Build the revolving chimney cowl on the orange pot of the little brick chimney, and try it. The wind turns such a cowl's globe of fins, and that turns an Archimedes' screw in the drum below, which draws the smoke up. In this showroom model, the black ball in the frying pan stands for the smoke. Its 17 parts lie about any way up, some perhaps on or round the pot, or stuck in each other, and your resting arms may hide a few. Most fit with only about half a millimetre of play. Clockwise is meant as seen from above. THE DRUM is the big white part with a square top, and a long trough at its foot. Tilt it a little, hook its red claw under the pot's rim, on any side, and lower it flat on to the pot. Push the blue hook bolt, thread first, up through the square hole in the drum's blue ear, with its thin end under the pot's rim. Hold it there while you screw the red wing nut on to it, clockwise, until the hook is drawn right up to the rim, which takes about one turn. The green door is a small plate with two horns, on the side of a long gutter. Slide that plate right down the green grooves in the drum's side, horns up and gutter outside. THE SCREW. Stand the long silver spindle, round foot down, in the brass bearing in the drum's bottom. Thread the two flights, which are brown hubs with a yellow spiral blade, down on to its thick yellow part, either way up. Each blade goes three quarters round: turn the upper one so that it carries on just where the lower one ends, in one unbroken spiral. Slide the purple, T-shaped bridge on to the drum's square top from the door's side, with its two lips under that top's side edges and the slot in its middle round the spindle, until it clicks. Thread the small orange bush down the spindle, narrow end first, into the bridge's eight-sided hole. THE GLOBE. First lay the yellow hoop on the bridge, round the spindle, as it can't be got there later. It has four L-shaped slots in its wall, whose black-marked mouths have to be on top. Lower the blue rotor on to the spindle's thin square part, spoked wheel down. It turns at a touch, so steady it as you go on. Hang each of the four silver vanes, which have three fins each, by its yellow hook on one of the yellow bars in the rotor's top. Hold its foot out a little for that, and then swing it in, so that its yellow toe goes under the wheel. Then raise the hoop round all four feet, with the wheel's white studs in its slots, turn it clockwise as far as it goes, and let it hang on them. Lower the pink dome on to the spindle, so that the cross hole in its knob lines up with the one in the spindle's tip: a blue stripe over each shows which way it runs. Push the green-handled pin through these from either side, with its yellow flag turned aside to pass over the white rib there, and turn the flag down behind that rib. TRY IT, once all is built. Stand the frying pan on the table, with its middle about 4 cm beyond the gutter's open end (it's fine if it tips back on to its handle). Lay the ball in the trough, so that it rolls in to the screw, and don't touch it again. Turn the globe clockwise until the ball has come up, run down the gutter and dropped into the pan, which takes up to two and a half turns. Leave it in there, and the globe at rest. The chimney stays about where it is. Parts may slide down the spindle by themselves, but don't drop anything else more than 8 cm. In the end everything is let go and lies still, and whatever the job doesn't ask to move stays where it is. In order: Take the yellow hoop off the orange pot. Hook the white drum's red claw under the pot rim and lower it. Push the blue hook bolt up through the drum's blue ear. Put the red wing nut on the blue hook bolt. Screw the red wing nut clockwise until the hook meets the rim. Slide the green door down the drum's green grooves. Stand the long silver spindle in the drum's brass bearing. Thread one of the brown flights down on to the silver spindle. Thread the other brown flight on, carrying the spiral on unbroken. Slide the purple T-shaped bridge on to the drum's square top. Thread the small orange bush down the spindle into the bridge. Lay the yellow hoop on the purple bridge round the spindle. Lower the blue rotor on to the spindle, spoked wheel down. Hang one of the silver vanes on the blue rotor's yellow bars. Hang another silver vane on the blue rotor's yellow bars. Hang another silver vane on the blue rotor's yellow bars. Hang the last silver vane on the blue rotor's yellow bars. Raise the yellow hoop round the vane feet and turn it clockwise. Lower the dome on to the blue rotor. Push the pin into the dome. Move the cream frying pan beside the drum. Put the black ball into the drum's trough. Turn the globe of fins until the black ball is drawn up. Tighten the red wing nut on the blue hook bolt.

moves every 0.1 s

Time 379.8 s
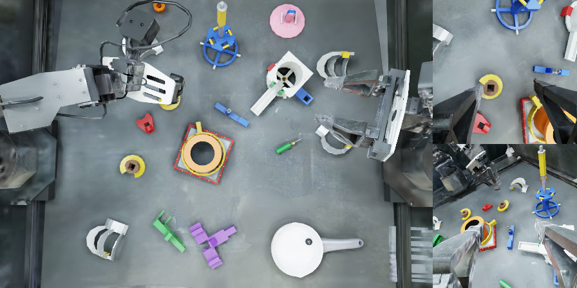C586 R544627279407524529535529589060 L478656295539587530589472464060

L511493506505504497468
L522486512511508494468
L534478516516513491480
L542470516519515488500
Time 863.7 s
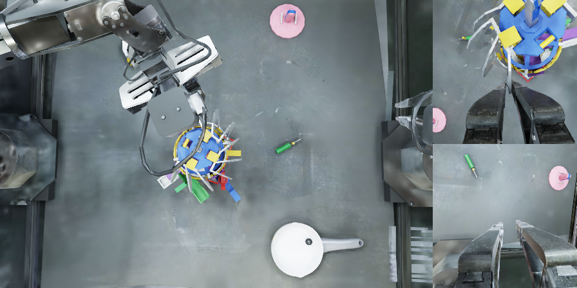C586 R574624274458589518490475596014 L494630275537585462413518454002

L500497497504500504499
L500497498503501504499
L500499498503501504499
L500500498503501504499
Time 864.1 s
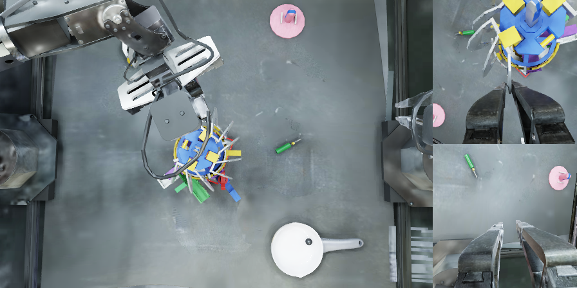C586 R574624274458589518490475596014 L494629276533588466412516455002

L500501496502500503499
L499501496501499501499
L500502496501498501499
L499503496501497501499
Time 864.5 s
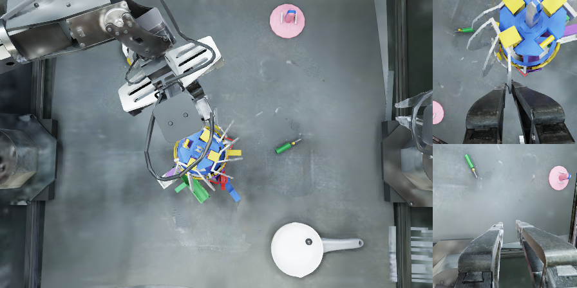C586 R574624274458589518490475596014 L494629276533589467413515453002

L498505496500499501499
L497508497499500502499
L497509496498500503499
L498507497497500504499
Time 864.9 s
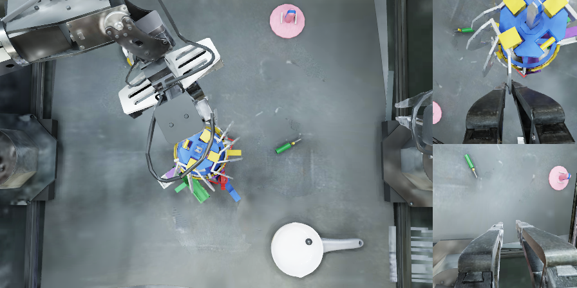C586 R574624274458589518490475596014 L494629275533588466414514452002

L499505496495501505499
L499506497493501506499
L499506498493501506499
L499505497493501506499
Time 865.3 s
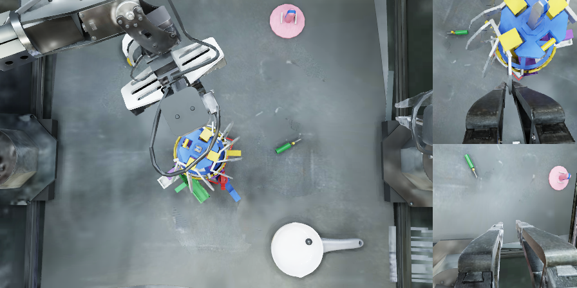C586 R574624274458589518490475596014 L493630275529587460413506451002

L498504494492502506499
L498504495494501505499
L498504496497501504499
L499504495499501503499
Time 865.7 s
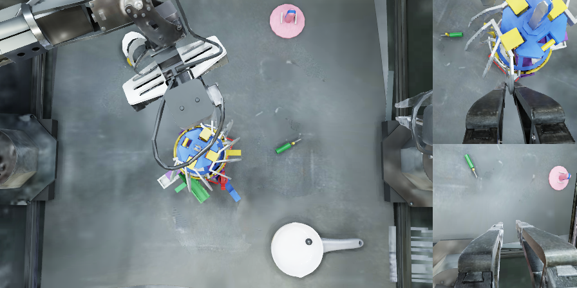C586 R574624274458589518490475596014 L493631275526586456412501452002

L499503496
L499503497
L499504496
L499503496
L499504497
L499503497
L499503496
L499503496
L499504496
L499504496
L499503496
L499504496
L499504496
L499503496
L499504496
L499503496
L499503496
L499503496
L499502497
L499503497
L499502497
L499502497
L499501497503501499499
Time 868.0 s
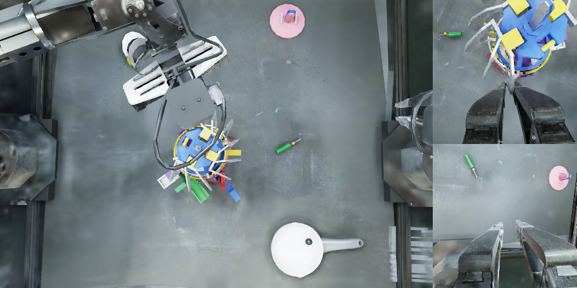C586 R574624274458589518490475596014 L493631274525586455413500451002

L499500497506500497499
L499498498509500495499
L499494501509499493499
L499494502509498493499
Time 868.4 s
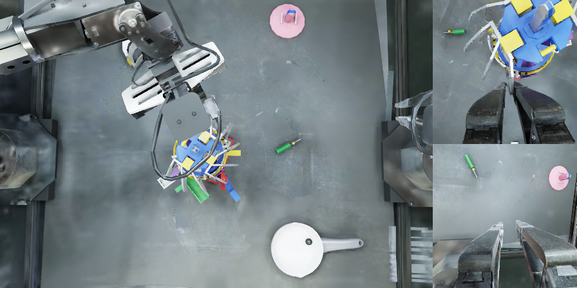C586 R574624274458589518490475596014 L493631274528588462413506451002

L499493503510498493499
L500489503507498495499
L500484502504499496499
L500482502502499497499
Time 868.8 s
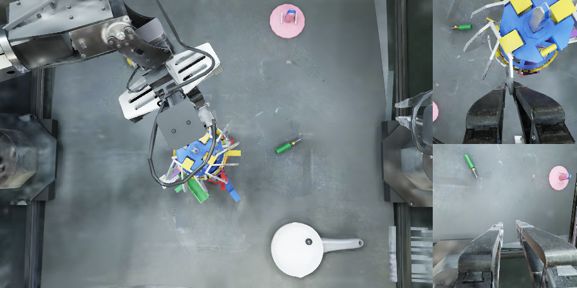C586 R574624274458589518490475596014 L493631274532590469414513451002

L501479502501500497499
L502482502499500494499
L504487502496501491499
L504491503495501489499
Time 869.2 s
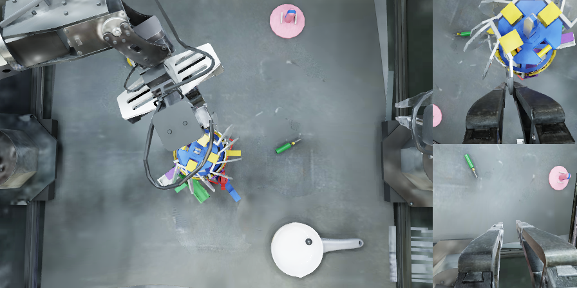C586 R574624274458589519490475596014 L494628273533588466413514453002

L503495504494500489499
L503495503494500489499
L504495503493500489499
L503493503496499492499
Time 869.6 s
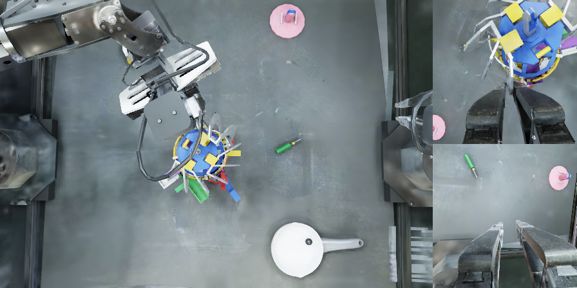C586 R574624274458589519490475596014 L495629272540581458413519454002

L501492505498498495499
L500492505500499496499
L500492505500499497499
L499493505500498497499
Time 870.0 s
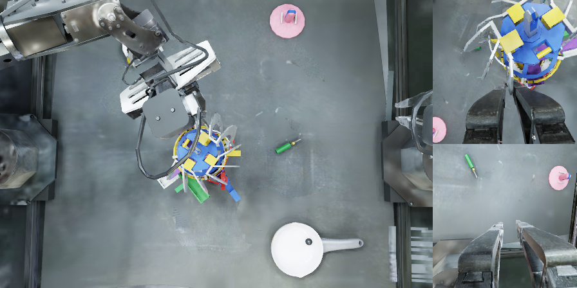C586 R574624274458589519490475596014 L495629272542580456414520454002

L499493506500498497499
L499493506501498497499
L500492506501498497499
L499492506501498497499
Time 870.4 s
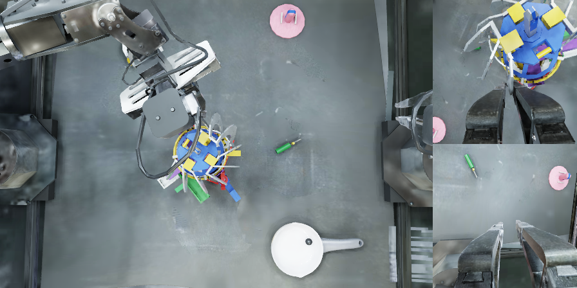C586 R574624274458589519490475596014 L495629272542579456414520453002

L499492506501498497499
L500492505501499497499
L499492505501499497499
L499491505501499497499
L499492505501498497499
L500492505501498497499
L500491505501498497499
L499493505
L499492505
L500491505501499497499
L499492505
L500492505
L500492506501498497499
L500491506501498497499
L500492505500498497499
L499492506
L501490506502500499499
L502488507504501500499
L504486508506501499499
L505487508505502500499
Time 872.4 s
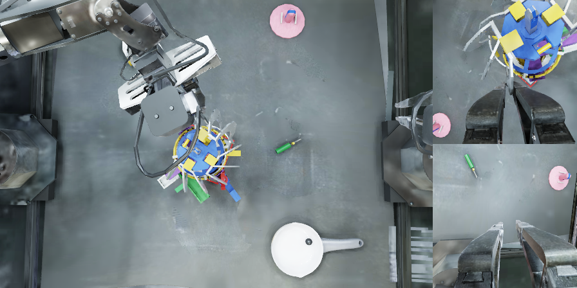C586 R574624274458589519490475596014 L495627274541582459413521456002

L503492504503500499499
L500497503502497499499
L500497502501497498499
L500496502
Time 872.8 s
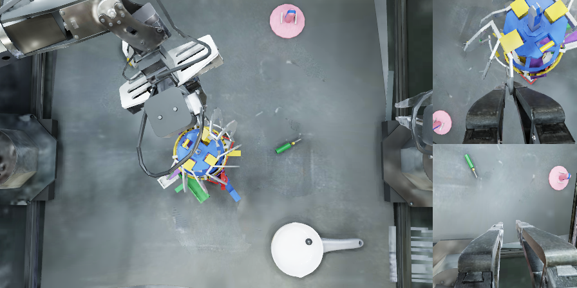C586 R574624274458589519490475596014 L495628275540583461413521456002

L500493501
L500493501
L500493501
L500492501
L500493501
L500493502
L500494501
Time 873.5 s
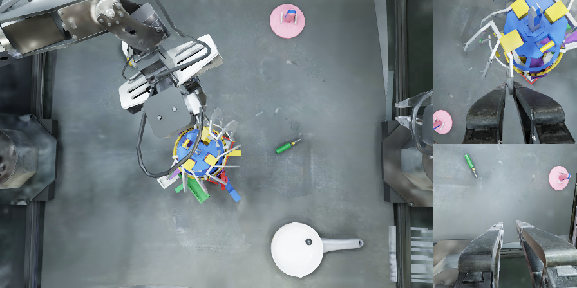C586 R574624274458589519490475596014 L495627275541583461413522455002

L499495501
L500494501
L500494501
L500494501
L500495501
L500494501
L500494501
L500494501
L500495500
L500495502
L500495501
L500496502
L500496501
L500496501
L501496501
L500497501
L502499500501500502499
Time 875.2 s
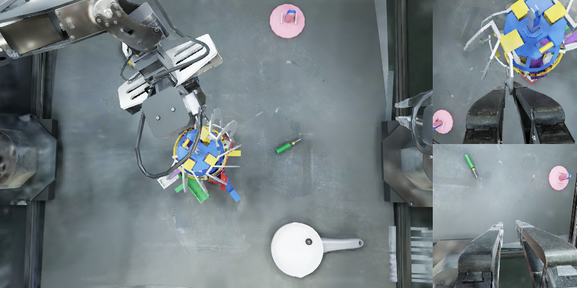C586 R574624274458589519490475596014 L495627275541583461413522455002

L502500498502500505499
L503500498502500504499
L504501499
L504500501
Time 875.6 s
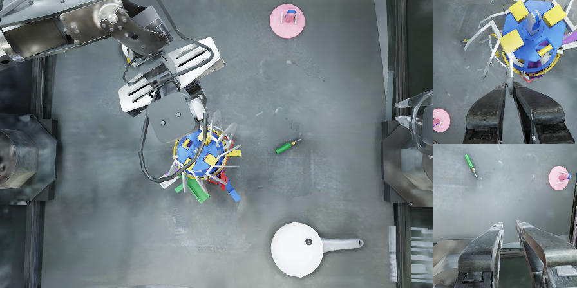C586 R574624274458589519490475596014 L495627274538585463413519455002

L503501502
L503499502
L503500501
L504500501
L503500501
L503500502
L503500501
L503500501
L503500502
L503500501
L503500502
L503500501
L503500501
L504500501
L503500501
L502500501
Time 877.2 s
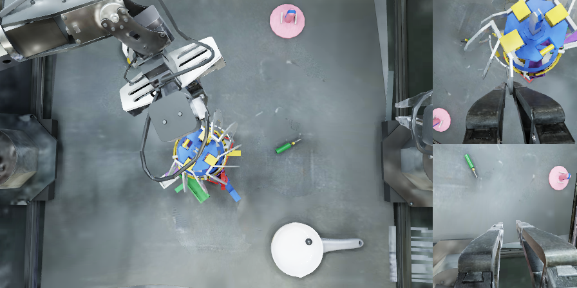C586 R574624274458589519490475596014 L496627274538585463413519455002

hold
hold
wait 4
L500500499500500501499
L499501498501500502499
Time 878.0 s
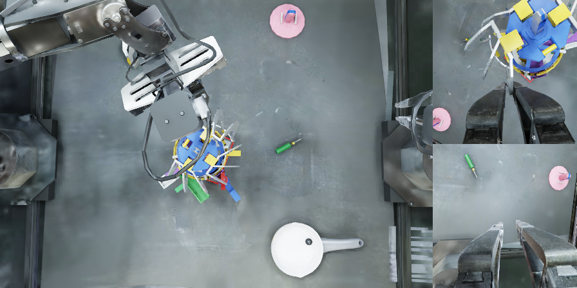C586 R574624274458589518490475596014 L496627274537585463413519455002

L499501499
hold
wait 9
L500502499
L499504498
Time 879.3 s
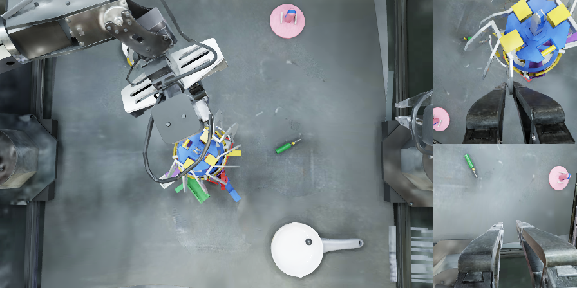C586 R574624274458589518490475596014 L496627274536586464412518455002

L499505499
L498504498
L497505498
L498506497
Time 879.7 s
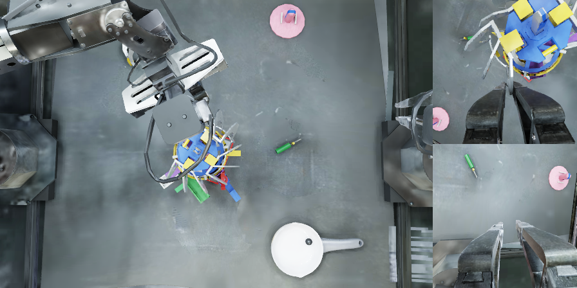C586 R574624274458589518490475596014 L496628274537586464413518455002

L496505498500498500499
L496503499500496500499
L495500499500495499499
L494498498501496499499
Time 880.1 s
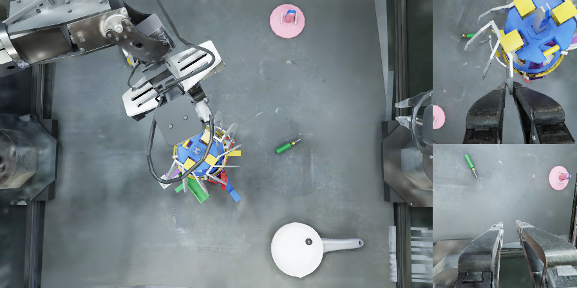C586 R574624274458589518490475596014 L495630274538586465415518451002

L493498499501496499499
L493498499500495500499
L495498500501496501499
L496498500502498502499
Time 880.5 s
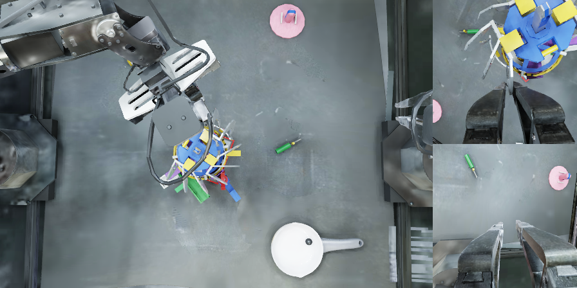C586 R574624274458589518490475596014 L494630274539586468417517447002

L497498499503499503499
L497496499503499503499
L497495500503499503499
L498496502503500503499
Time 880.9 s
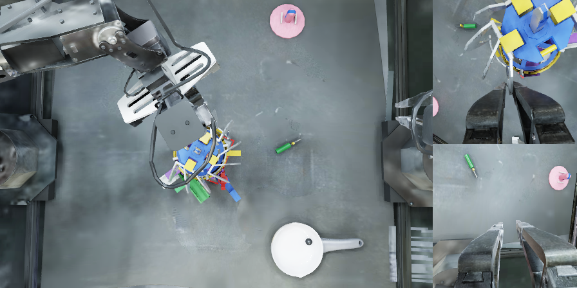C586 R574624274458589518490475596014 L493630274535589471417515446002

L498497501502500503499
L498498500502499503499
L498499501502499504499
L499500500503500504499
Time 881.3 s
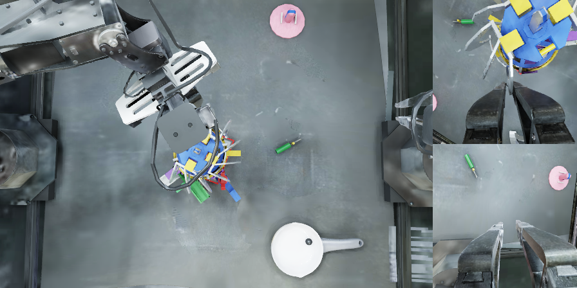C586 R574624274458589518490475596014 L492629274532591474417513445002

L499500501503500504499
L499500501503500504499
L499500501503500504499
L499500501502500504499
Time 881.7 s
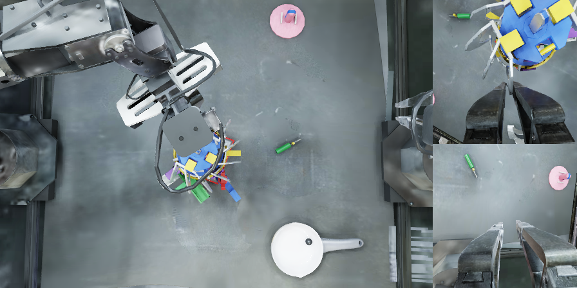C586 R574624274458589518490475596014 L492629274528593476417511445002

L498502500502500503499
L497501500501498501499
L498502499
L498502500501497500499
